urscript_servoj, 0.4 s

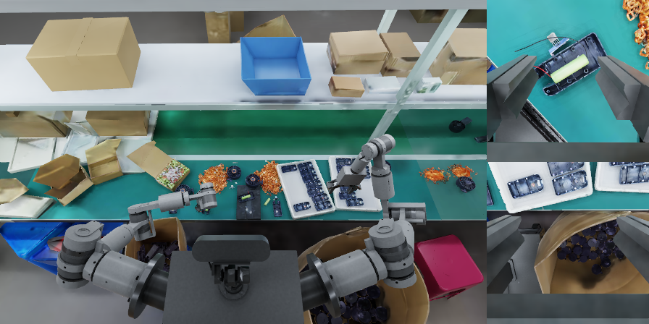R joints 131 -52 -82 -99 51 138 28, 407 -469 296, 2 2 -100, -2 -100 -2, 74. L joints 43 90 -27 -71 -29 93 -127, 457 193 65, 20 16 -97, 77 -64 6, 53. Camera -162 -30 1439, 54 1 -84, 0 -100 -1
servoj([2.2808, -0.9072, -1.4247, -1.7325, 0.8984, 2.4116, 0.4926]) # right
rq_move(0) # right
servoj([0.7591, 1.5691, -0.4661, -1.2454, -0.5077, 1.6226, -2.2149]) # left
rq_move(73) # left

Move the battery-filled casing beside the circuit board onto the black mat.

servoj([2.2820, -0.9026, -1.4232, -1.7281, 0.8996, 2.4110, 0.4881]) # right
servoj([0.9033, 1.4996, -0.4485, -1.4071, -0.3017, 1.5261, -1.8294]) # left
